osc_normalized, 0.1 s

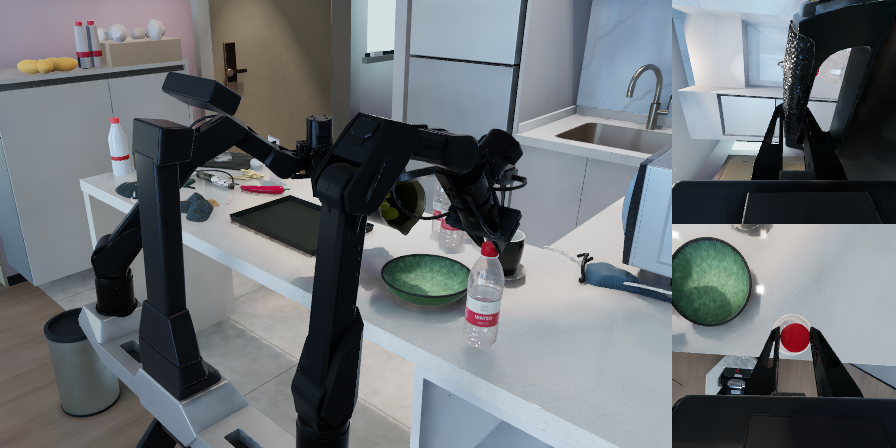R 375 -368 216, 61 3 -80, 4 -100 -1, 30. L 551 27 272, 95 -31 -1, -3 -6 -100, 17. Camera -481 -826 644, 66 65 -38, 70 -72 0

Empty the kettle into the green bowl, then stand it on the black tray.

[0.000, 0.000, 0.000, 0.000, 0.000, 0.000, 1.00, -0.003, -0.020, -0.001, 0.003, -0.004, -0.011, 1.00]
